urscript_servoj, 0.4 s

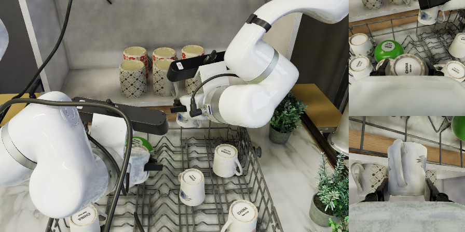R joints 22 10 -52 -68 68 134, 33 -50 160, 82 29 -50, -34 94 -2, 55. L joints -41 20 -68 52 80 -137, -141 82 144, 77 -28 -57, -34 -94 0, 57. Camera -619 48 601, 80 -8 -59, -9 -100 1
servoj([0.3769, 0.1823, -0.9035, -1.1891, 1.1922, 2.3464]) # right
rq_move(98) # right
servoj([-0.7225, 0.3523, -1.1816, 0.9045, 1.3940, -2.3894]) # left
rq_move(91) # left

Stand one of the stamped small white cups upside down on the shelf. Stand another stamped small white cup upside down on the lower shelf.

servoj([0.3674, -0.0475, -0.9056, -1.1254, 1.2713, 2.1375]) # right
rq_move(140) # right
servoj([-0.6055, 0.0344, -0.9194, 0.9591, 1.3603, -2.2931]) # left
rq_move(141) # left
